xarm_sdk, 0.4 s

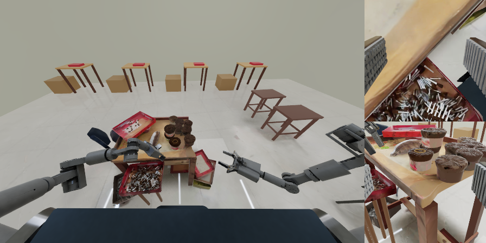R 396 -243 159, 56 81 -14, 82 -57 0, 78. L 460 157 75, 35 -21 -91, -67 -74 -8, 63. Base. Camera 57 2 745, 75 0 -66, 0 -100 0
right.set_servo_cartesian([395.8, -243.2, 159.1, 178.9, -82.1, 56.4])
right.set_gripper_position(827)
left.set_servo_cartesian([459.7, 157.4, 75.3, -174.9, -23.4, -44.2])
left.set_gripper_position(665)
base.move(0.0, 0.0, 0.0)

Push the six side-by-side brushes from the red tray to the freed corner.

right.set_servo_cartesian([395.8, -243.3, 159.1, 178.4, -82.2, 56.9])
right.set_gripper_position(850)
left.set_servo_cartesian([388.3, 211.6, 4.3, -182.7, -8.4, -54.8])
left.set_gripper_position(690)
